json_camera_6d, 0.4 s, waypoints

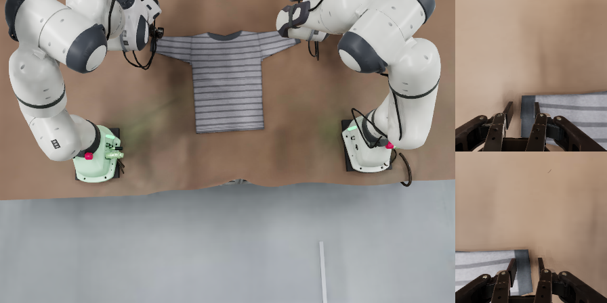R 292 -503 1394, -3 1 100, 99 -16 4, 37. L -315 -471 1392, 3 1 100, 100 7 -3, 36. Camera 1303, -1 -18 -98
{"right": {"position": [0.292, -0.503, 1.394], "rotation": [-0.159, -0.987, 0.002, 0.987, -0.159, 0.035], "gripper": 0.037}, "left": {"position": [-0.315, -0.471, 1.392], "rotation": [0.066, -0.998, 0.004, 0.997, 0.066, -0.026], "gripper": 0.036}}

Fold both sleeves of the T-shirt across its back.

{"right": {"position": [0.294, -0.502, 1.394], "rotation": [-0.159, -0.987, 0.006, 0.987, -0.159, 0.034], "gripper": 0.036}, "left": {"position": [-0.315, -0.469, 1.392], "rotation": [0.067, -0.998, 0.007, 0.997, 0.067, -0.026], "gripper": 0.036}}
